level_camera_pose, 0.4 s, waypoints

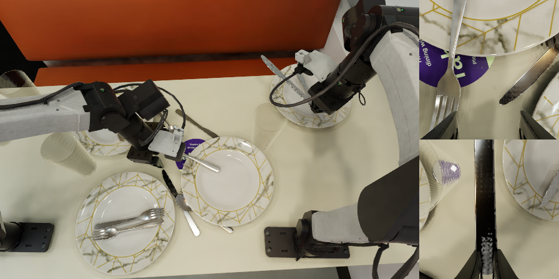R 241 494 323, -8 99 12, 79 -1 61, 12. L -135 616 251, 31 95 -9, -25 -1 -97, 48. Camera 688, -2 90 44, 100 2 0
R560624331492599512579499561012 L466654313531595491475499403048

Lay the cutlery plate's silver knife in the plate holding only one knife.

R572635341494599509587501549000 L471654323531594486459500409048
